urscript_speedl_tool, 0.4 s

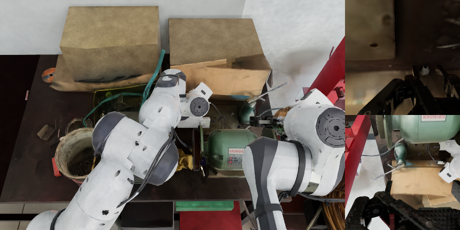R 276 754 392, 0 87 49, -100 -2 3, 88. L 50 1142 711, -9 80 59, -100 -7 -6, 31. Camera 1159, -1 88 48, 100 1 0

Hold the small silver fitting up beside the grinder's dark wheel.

speedl(in_tool([0.000, 0.000, 0.000, 0.00, 0.00, 0.00]), a=5) # right
rq_move(0) # right
speedl(in_tool([-0.003, -0.003, 0.006, -0.01, -0.06, -0.03]), a=5) # left
rq_move(254) # left
